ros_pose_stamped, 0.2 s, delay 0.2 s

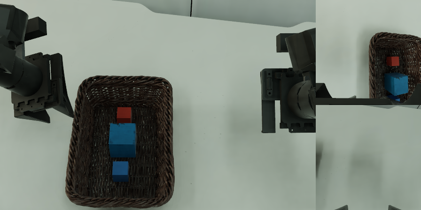R 286 -186 170, 58 8 -81, 14 -99 0, 74. L 296 232 116, 40 -30 -86, 10 -92 37, 49. Camera -220 -23 860, 60 8 -79, 13 -99 0
right_pose: {position: {x: 0.2855, y: -0.1858, z: 0.1701}, orientation: {x: -0.949, y: -0.069, z: -0.308, w: 0.020}}
right_gripper: {position: 0.0735}
left_pose: {position: {x: 0.2955, y: 0.2321, z: 0.1162}, orientation: {x: 0.961, y: 0.086, z: 0.194, w: 0.175}}
left_gripper: {position: 0.0492}

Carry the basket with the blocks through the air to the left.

right_pose: {position: {x: 0.2756, y: -0.1929, z: 0.1652}, orientation: {x: -0.950, y: -0.077, z: -0.300, w: 0.026}}
right_gripper: {position: 0.0737}
left_pose: {position: {x: 0.2907, y: 0.2263, z: 0.1093}, orientation: {x: 0.962, y: 0.088, z: 0.181, w: 0.183}}
left_gripper: {position: 0.0495}
